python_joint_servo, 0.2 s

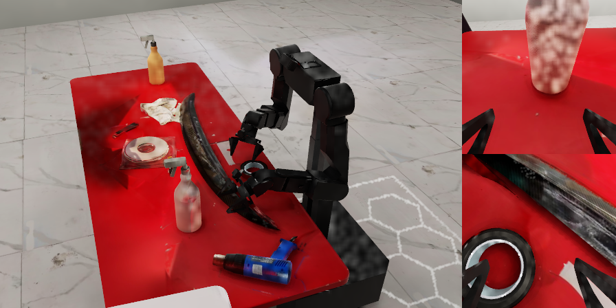R joints 5 17 35 -130 -11 0 79, 260 -47 68, 46 39 -80, 66 -75 2, 100. L joints -3 -6 2 112 5 0 -42, 441 238 91, 93 1 -38, 0 -100 -3, 99. Camera 875 1481 1208, -29 -77 -56, -94 35 0
right.servo_j([0.086, 0.292, 0.606, -2.275, -0.191, -0.003, 1.374])
right.gripper.move(0.100)
left.servo_j([-0.044, -0.105, 0.037, 1.953, 0.083, 0.006, -0.727])
left.gripper.move(0.099)

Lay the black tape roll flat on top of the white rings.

right.servo_j([0.084, 0.292, 0.622, -2.264, -0.195, -0.018, 1.375])
